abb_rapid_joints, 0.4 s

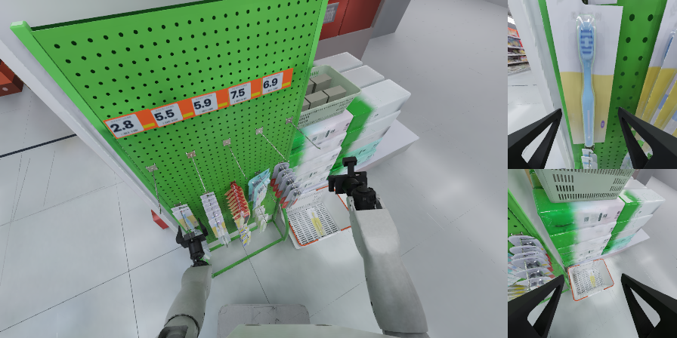R joints 5 -10 0 98 1 -41 0, 605 -298 943, 80 -9 -60, 2 -98 18, 89. L joints 0 3 4 -36 4 -53 -16, 492 359 696, 92 39 1, 39 -92 -2, 89. Torso joints -135. Base. Camera 161 60 1646, 56 0 -83, 0 -100 0
T_ROB_R: MoveAbsJ [4.9,-9.6,-0.2,98.3,1.0,-40.8,0.5], vmax, fine, tool0;
T_ROB_R: g_MoveTo 89.4;
T_ROB_L: MoveAbsJ [0.2,3.2,3.6,-36.2,4.1,-53.4,-16.0], vmax, fine, tool0;
T_ROB_L: g_MoveTo 89.0;
Set_torso [-135.0];
Set_base [0.0,0.0,0.0];

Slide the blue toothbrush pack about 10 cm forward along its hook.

T_ROB_R: g_MoveTo 89.2;
T_ROB_L: MoveAbsJ [1.7,3.3,3.7,-34.4,4.5,-54.0,-15.5], vmax, fine, tool0;
T_ROB_L: g_MoveTo 60.1;
